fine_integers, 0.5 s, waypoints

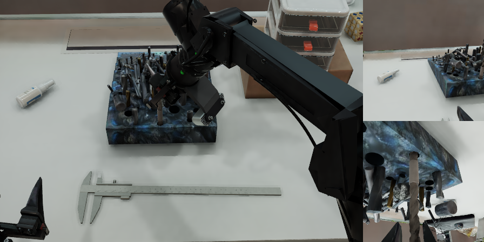R 452 21 151, 33 44 -83, -80 60 1, 20. L 242 258 170, 99 -17 0, -17 -99 0, 88. Camera -124 13 718, 66 -4 -75, -5 -100 1
45220,2115,15127,-11574,23283,3543,2000,24239,25780,16955,21267,-1782,21361,8760

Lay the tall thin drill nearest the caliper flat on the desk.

44804,1738,15869,-11435,22992,3808,0,24240,25782,16958,21267,-1781,21363,8760
